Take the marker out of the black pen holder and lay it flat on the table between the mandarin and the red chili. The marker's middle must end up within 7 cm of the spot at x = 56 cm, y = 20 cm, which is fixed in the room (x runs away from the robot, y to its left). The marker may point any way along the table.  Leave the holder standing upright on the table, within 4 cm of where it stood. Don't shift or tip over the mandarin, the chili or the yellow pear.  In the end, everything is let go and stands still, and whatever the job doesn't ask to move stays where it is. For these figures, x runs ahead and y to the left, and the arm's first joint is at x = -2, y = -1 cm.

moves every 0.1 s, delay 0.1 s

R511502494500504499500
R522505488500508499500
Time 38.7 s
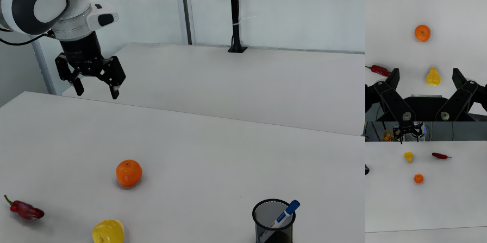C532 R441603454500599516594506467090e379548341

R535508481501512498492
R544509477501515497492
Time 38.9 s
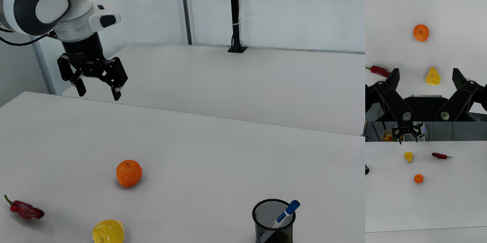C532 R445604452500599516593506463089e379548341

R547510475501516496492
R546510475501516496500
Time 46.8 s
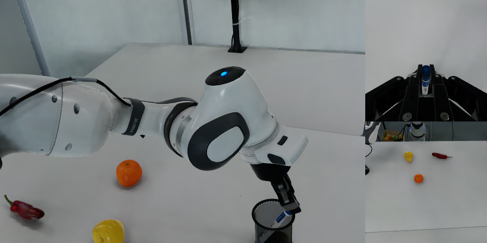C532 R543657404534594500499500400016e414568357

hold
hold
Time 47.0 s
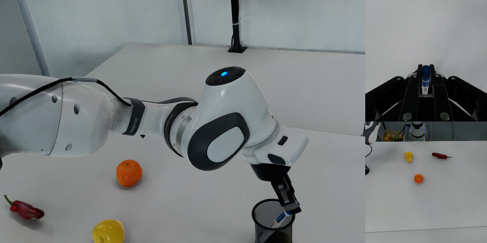C532 R543657404534594500500500400016e414568357

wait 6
R501492500
R504484500
R508466500
R511451499
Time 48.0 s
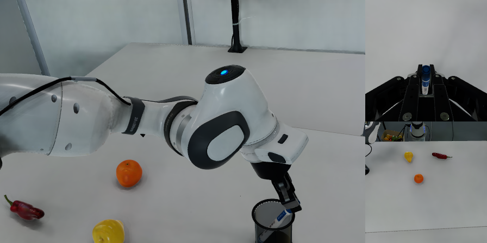C532 R544654405535594500500501400016e414568357

R514438497
R516430496
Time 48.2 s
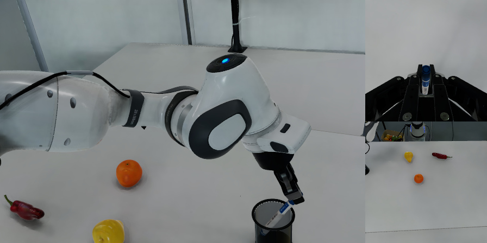C532 R546646406535594500499500400016e414568357

R515437496
R513447497
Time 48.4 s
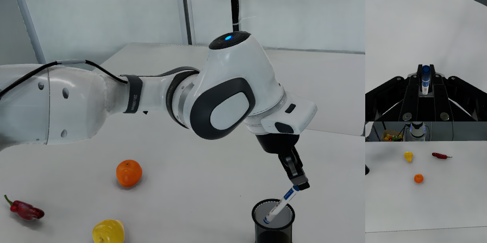C532 R548636405536593500499500400016e415568356

R510468499
R507486500
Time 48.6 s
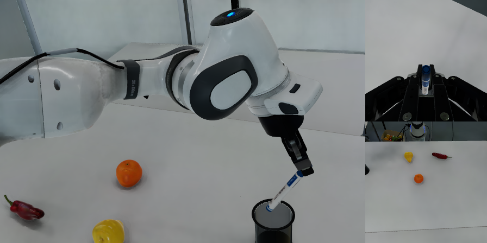C532 R549628404535594500499501400016e415568356

R506498501
R505503501
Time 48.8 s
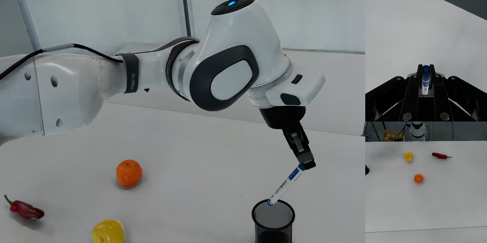C532 R549627405535593500499501400016e416569356

R503502500
R502500499
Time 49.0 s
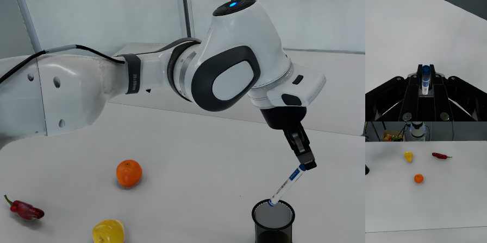C532 R550628405535594500499500400016e416570356

R502499499
R501499499
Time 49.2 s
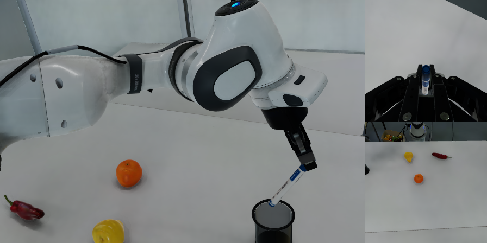C532 R550628405535594500499500400016e417570356

hold
hold
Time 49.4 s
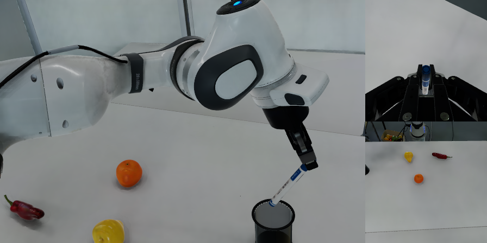C532 R550628405534594500499500400016e417571356

hold
hold
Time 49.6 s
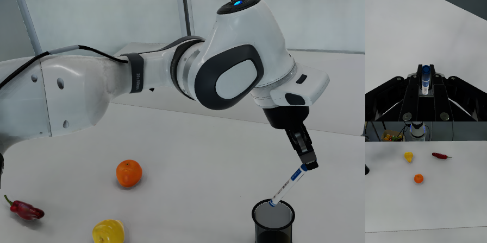C532 R550628405534594500499500400016e417571357

R487500505501502503490
R474501511502505505490
R461501516503507507490
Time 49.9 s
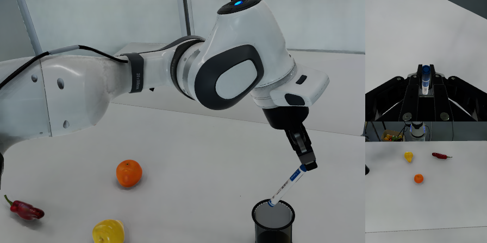C532 R549629405532595500499500400016e417571357

R452500520504509507490
R445500519505510508490
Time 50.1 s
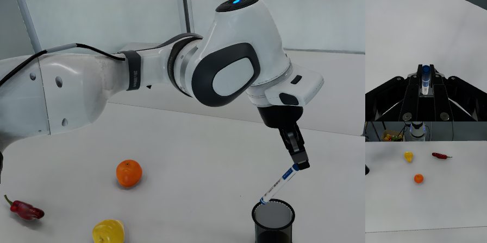C532 R544629409529596500495501400016e416570357

R453500512504508506490
R452502510504509507490
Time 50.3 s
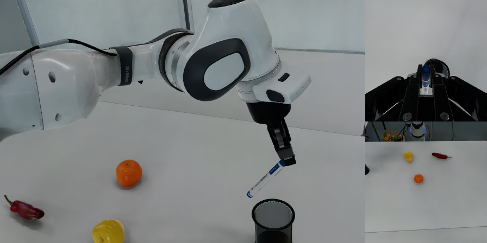C532 R538629412526597501492503400016e413568358

R449504509505510508490
R444506511505510508490
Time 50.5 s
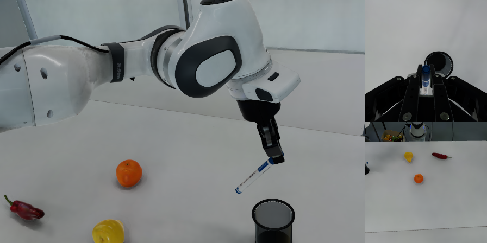C532 R533629414523597502488505401016e411566357

R452505509504509507490
R450505509504509507490
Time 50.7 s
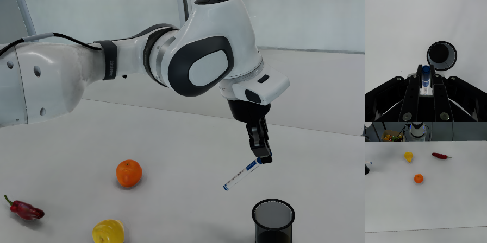C532 R527630417519598503484506401016e409564357

R447506510504509508490
R443507512505510508490
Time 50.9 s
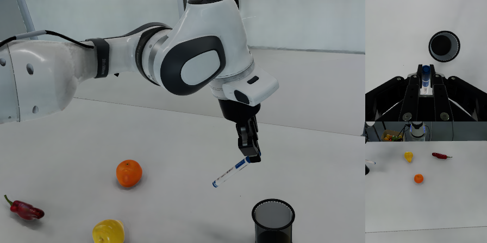C532 R522631419516599504481507402016e407563356

R451506508504509507490
R450506508504509507490
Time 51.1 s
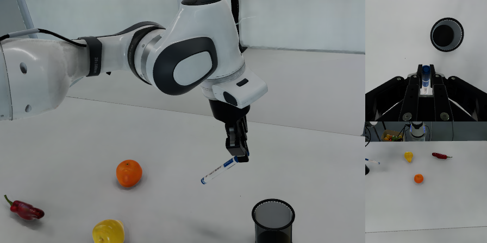C532 R516632421513599505477508403016e405561355

R448507508504510507490
R444508510504511508490
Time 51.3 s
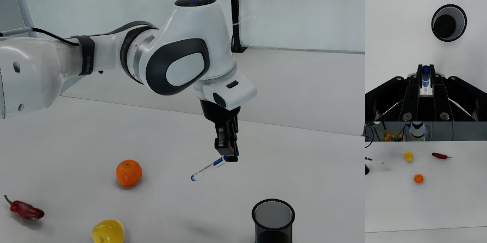C532 R511633423510599507473509404016e402560354

R452507508503509507490
R451507508503509507490
